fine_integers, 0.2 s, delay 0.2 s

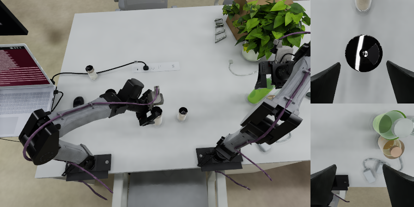R 226 -494 238, 43 1 -90, -2 -100 -3, 87. L 193 -1 103, 7 -73 -68, -99 -13 3, 86. Camera -149 -9 853, 47 -1 -88, -6 -100 -2
22626,-49447,23796,-30438,413,-6859,8700,19282,-133,10328,18633,-16163,7780,8621

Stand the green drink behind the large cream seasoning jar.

23571,-52518,24062,-30383,29,-7621,8700,19778,4402,15471,18617,-16428,7738,8700
